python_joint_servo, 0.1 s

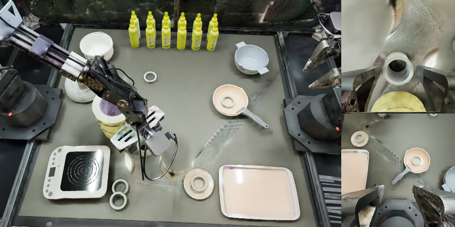R joints 2 -62 40 -2 82 1, -3 -323 267, -2 51 -86, 100 4 0, 43. L joints -14 13 21 -9 48 39, -109 77 53, -16 -14 -98, -72 70 2, 54. Camera -368 2 730, 48 0 -88, 4 -100 2
right.servo_j([0.041, -1.077, 0.694, -0.027, 1.435, 0.025])
right.gripper.move(0.043)
left.servo_j([-0.239, 0.227, 0.361, -0.149, 0.840, 0.672])
left.gripper.move(0.054)

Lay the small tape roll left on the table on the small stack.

right.gripper.move(0.044)
left.servo_j([-0.239, 0.227, 0.363, -0.149, 0.836, 0.672])
left.gripper.move(0.055)
